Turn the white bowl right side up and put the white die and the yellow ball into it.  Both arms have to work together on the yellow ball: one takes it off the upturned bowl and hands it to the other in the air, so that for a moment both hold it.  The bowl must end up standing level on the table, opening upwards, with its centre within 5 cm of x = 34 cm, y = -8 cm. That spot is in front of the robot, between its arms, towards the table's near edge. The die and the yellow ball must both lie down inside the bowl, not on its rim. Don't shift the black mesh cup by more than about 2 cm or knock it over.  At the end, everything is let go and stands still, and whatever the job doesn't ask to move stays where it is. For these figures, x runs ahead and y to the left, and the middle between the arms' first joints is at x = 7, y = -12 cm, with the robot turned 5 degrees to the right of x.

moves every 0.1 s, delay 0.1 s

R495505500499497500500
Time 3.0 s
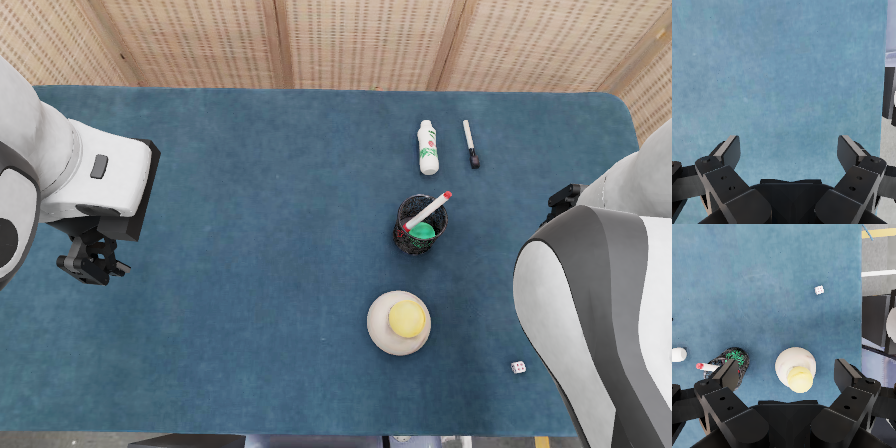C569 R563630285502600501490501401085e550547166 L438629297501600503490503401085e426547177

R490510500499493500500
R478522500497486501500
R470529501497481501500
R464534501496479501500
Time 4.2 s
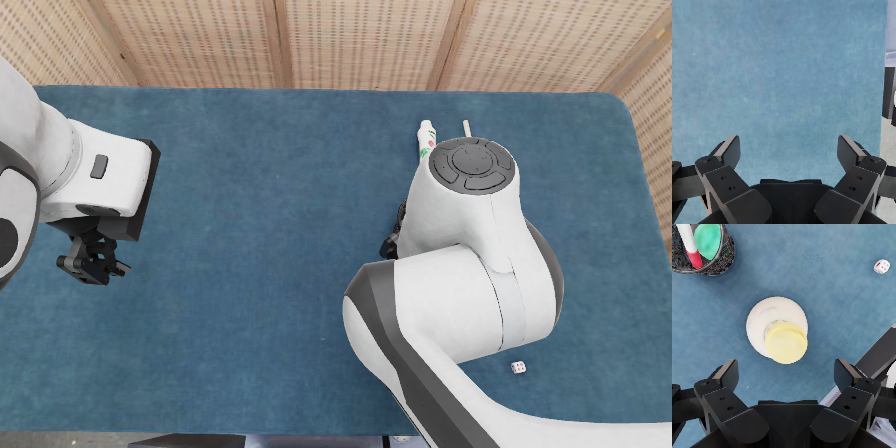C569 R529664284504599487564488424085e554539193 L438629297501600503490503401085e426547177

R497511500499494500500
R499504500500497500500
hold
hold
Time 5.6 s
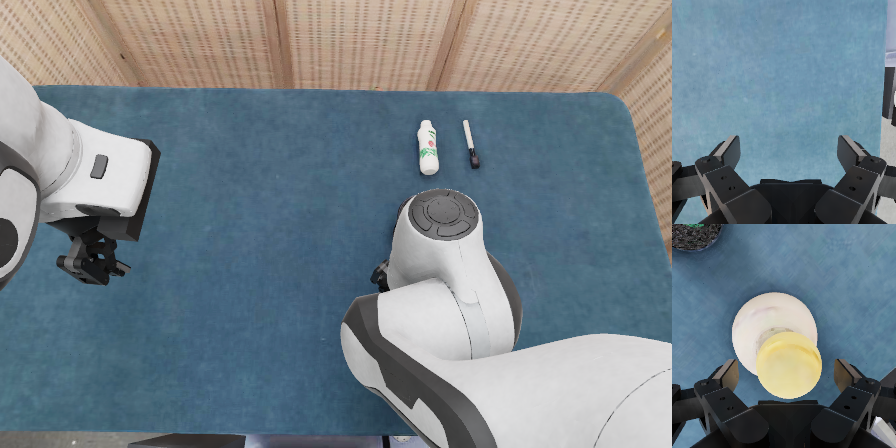C569 R530685280504599486570487430085e550539210 L438629297501600503490503401085e426547177

R501504499501500500460
R501501500500500500460
R501500500500500500460
R501500501500500500460
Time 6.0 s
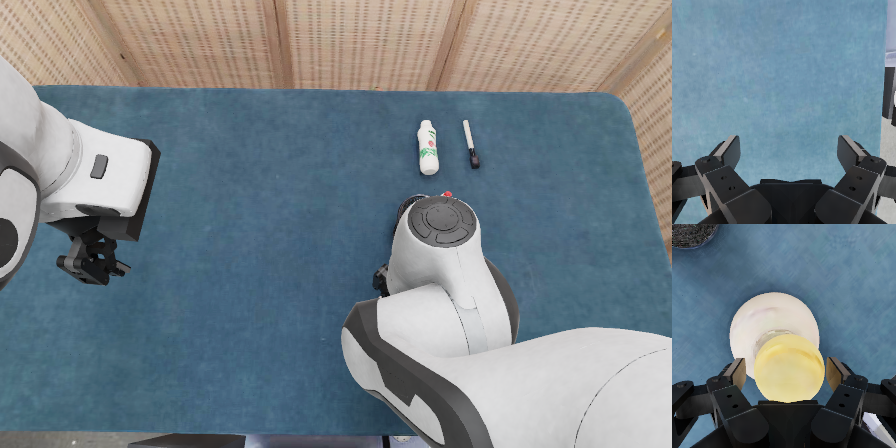C569 R530687280504599487570488430067e550539213 L438629297501600503490503401085e426547177

R501500501500500500460
R501500501500500500460
R501500500500500500460
R500500500500500500460
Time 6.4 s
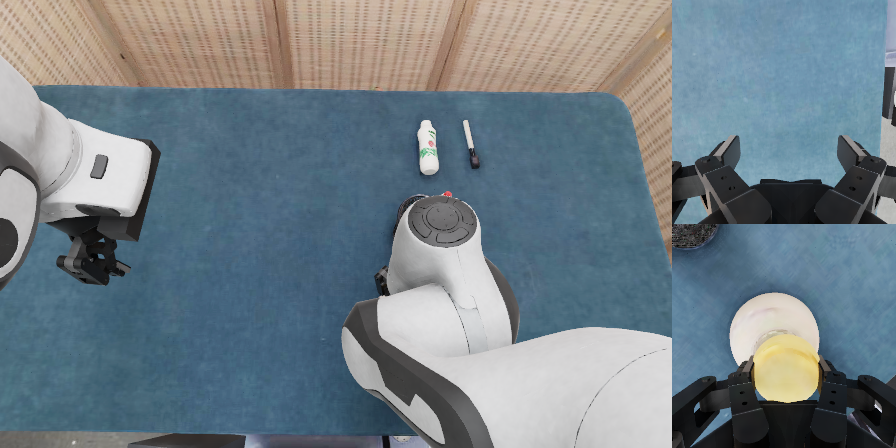C569 R530687280504599487570488430048e550539212 L438629297501600503490503401085e426547177

R500500500500500500460
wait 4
R501491501 L503501501500500498500
R500483501500499501490 L505502502500500495500
R496471503504495509490 L512506506499499489500
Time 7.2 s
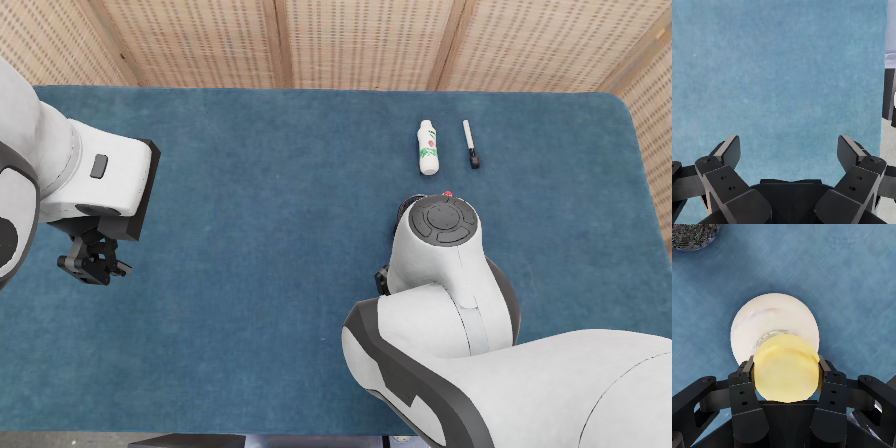C569 R530685281504599487570488430048e551539210 L439629297503600503490503401085e426546177

R491467505507491517490 L517509508499499484500
R485470509509490522490 L521511511498500481500
R479475513509490522490 L522510510499499479500
R472480519510489522490 L523510511499499479500
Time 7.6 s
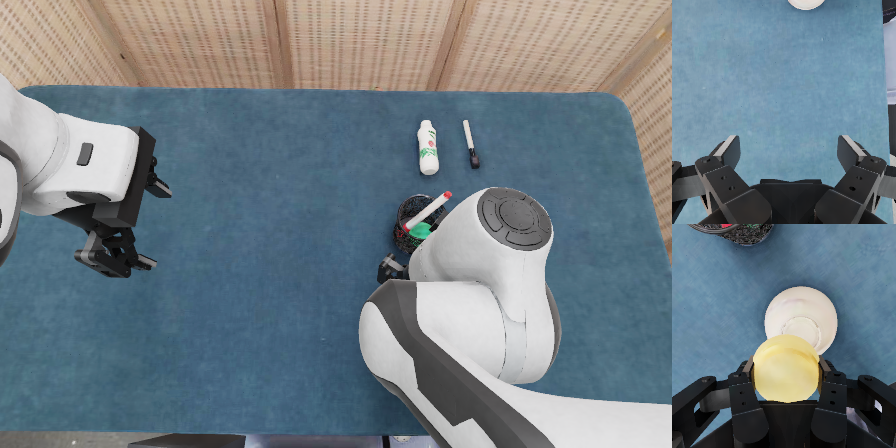C569 R525672284481598497578513439048e557538197 L446633300527596501492503400085e422545183

R471482519509489522490 L523510511499499479500
R471484520509489522490 L523510511498499479500
R471486522510489522490 L522510512499499479500
R470487523510489522490 L522509512499499479500
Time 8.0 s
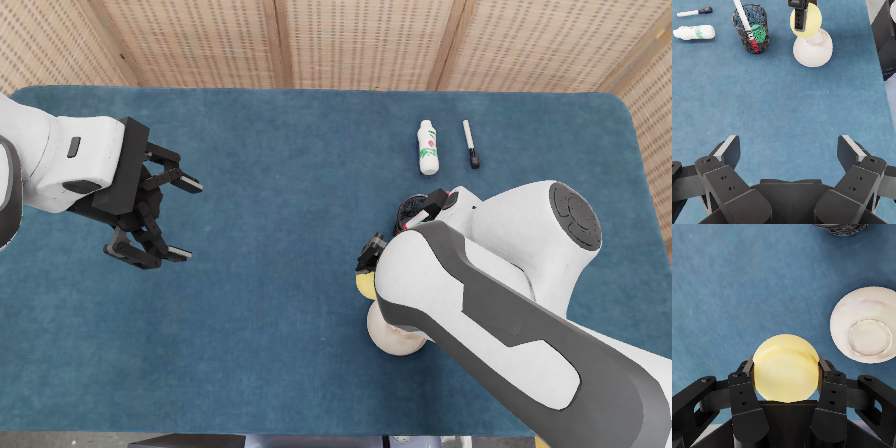C569 R514665293452587506578546457048e562539199 L455637304555584500495503400085e418542192

R469488523509489521490 L523509511499499479500
R469487524509489522490 L522510512499499479500
R470487524510489522490 L522509512499499480500
R472487523510490521490 L520508512499499481500
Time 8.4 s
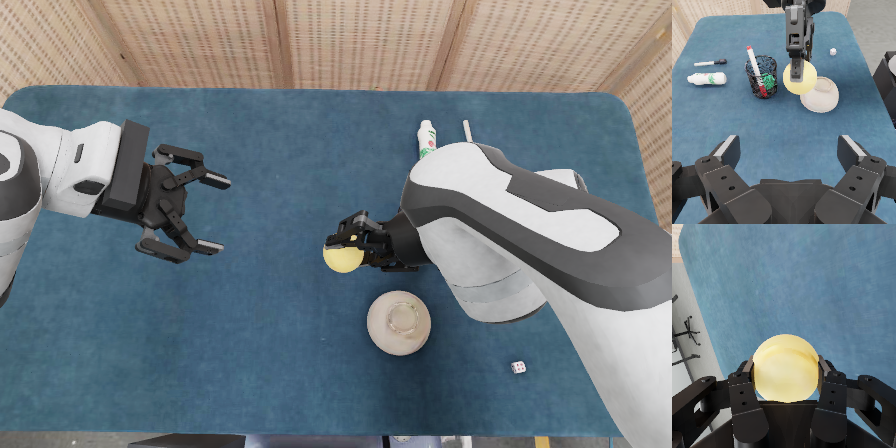C569 R501659302426567507564573477048e559539211 L465641308578563499498502400085e416540205

R473486522509490520490 L519507510499499482500
R477487519508491517490 L514506509499500485500
R482489516507493515490 L511505507499500489500
R489491510505496510490 L507502506500500493500
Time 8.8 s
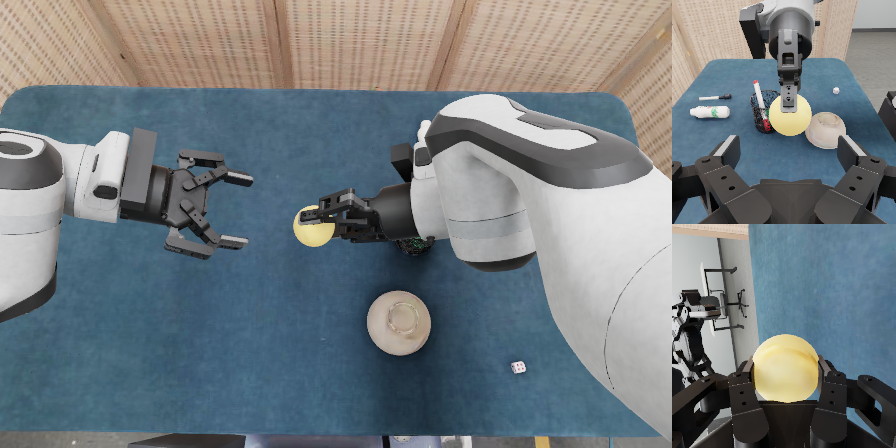C569 R490654310410544502544590495048e550541224 L472644311590543499499500400085e420539220

R494493506503497506490 L505501504500499495500
R498496503 L502500502
R499497501
hold
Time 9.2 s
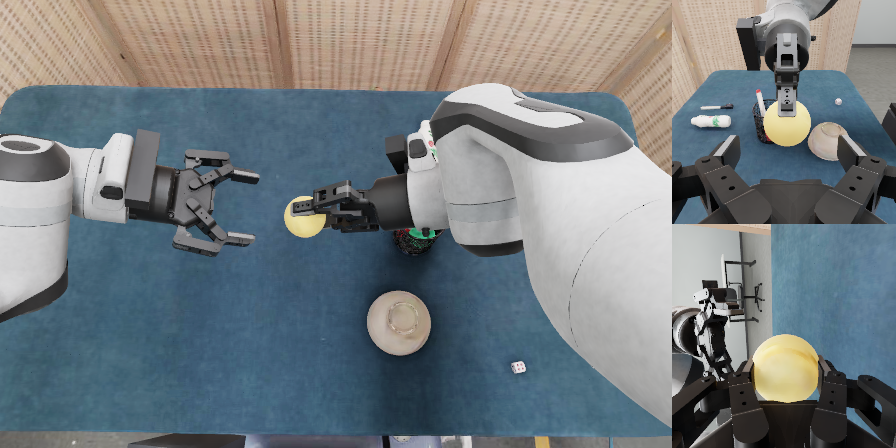C569 R488652312407538500538593500048e547543228 L474645312593537499500499400085e422539225

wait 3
L507504500
L514507500
L527514500
L534518501
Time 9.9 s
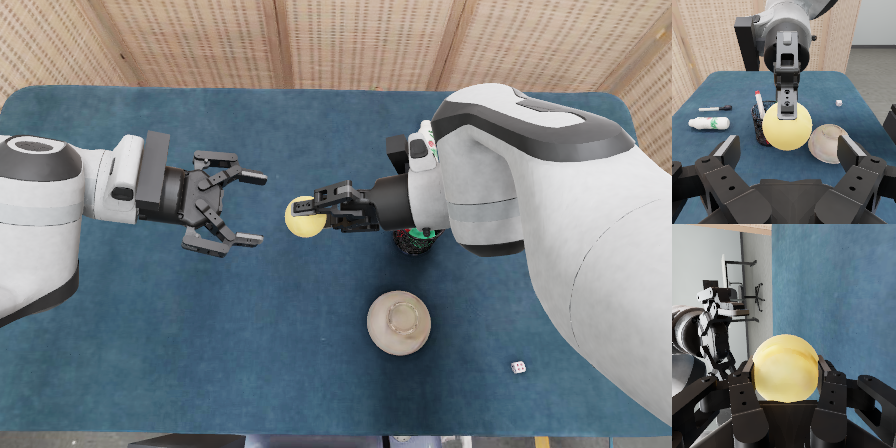C569 R488652312407538500538593500048e547543228 L478646312593537499499499400085e424540226

L532517501
L525513501
L514505502
L510503501
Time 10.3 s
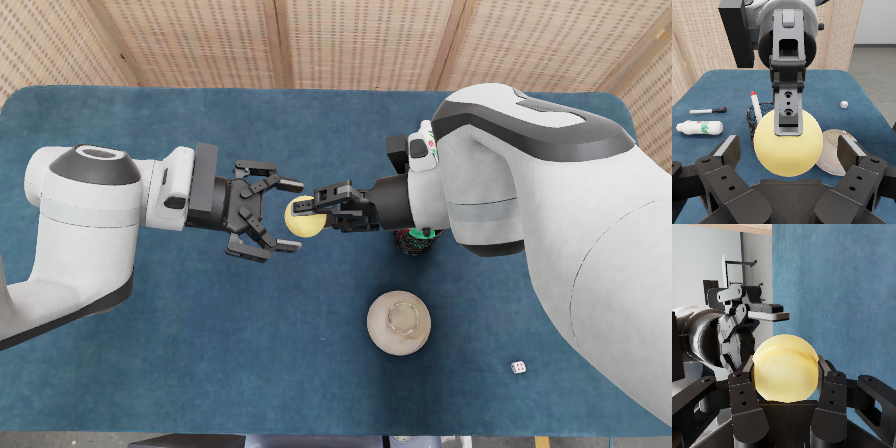C569 R488652312407538500538593500048e547543228 L490652312593537499499499400085e429540232

L504502501501500501460
L501502500501500501460
L500501500500500500460
L500500500500500500460
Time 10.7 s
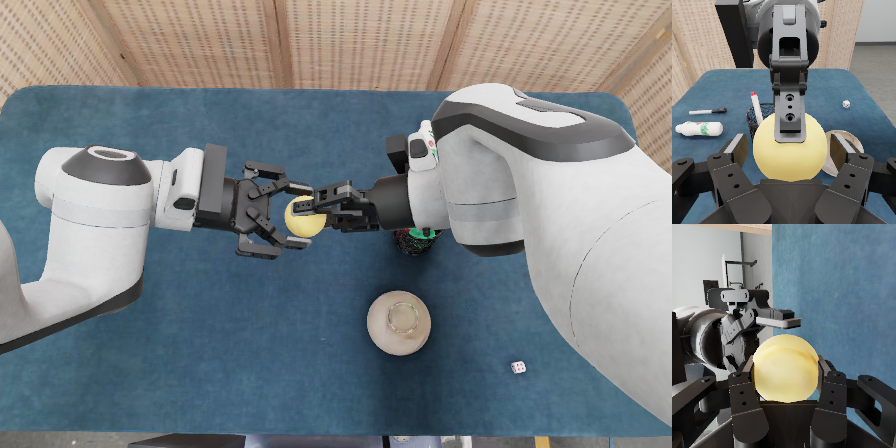C569 R488652312407538500538593500048e547543228 L492653312593538499499500400068e430541232

L500500500500500500460
L500500500500500500460
L500500500500500500460
L500500500500500500460
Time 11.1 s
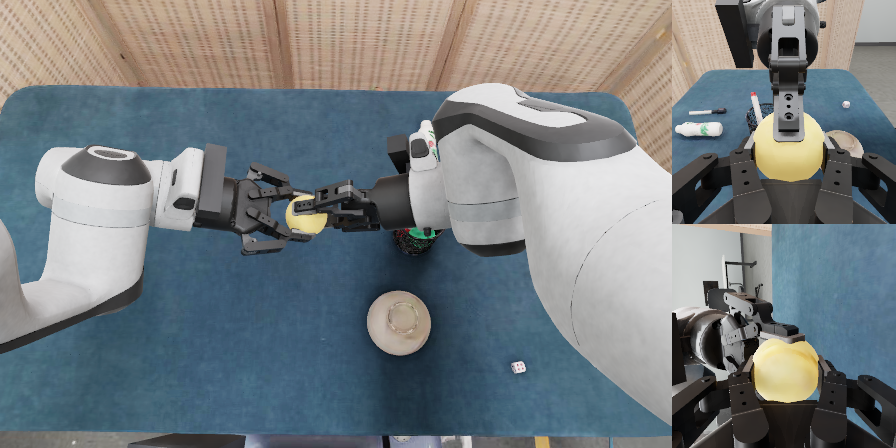C569 R488652312407538501538593500048e547543228 L492653312593538499499500400048e430541232

L500500500500500500460
hold
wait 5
R500500500499500500537
R500500500499500500537
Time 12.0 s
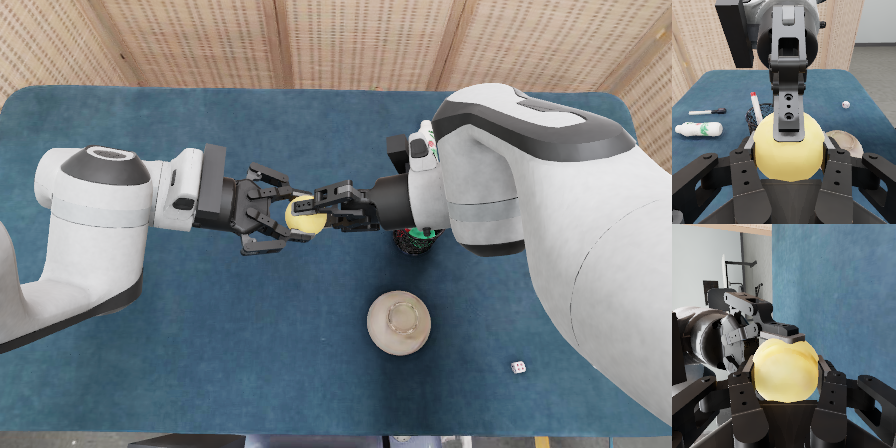C569 R488652312407538501538593500048e547543228 L492653312593537499499500400048e430541232

R501499500500500500537
R504500501500501500529
R507499502500501500521 L492497499
R509499502500501499512 L484494499
